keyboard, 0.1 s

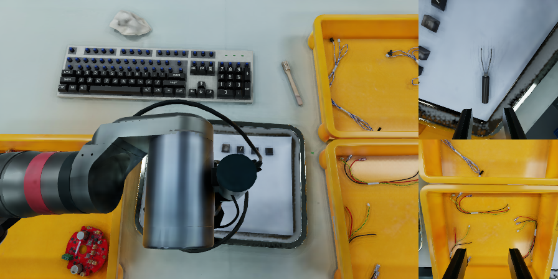R 398 413 73, 0 99 13, 100 -1 2, 45. L -27 513 37, 1 100 -1, 42 -1 -91, 33. Camera 604, -1 96 29, 100 1 0

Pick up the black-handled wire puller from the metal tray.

L> d1 f3 s1 x1
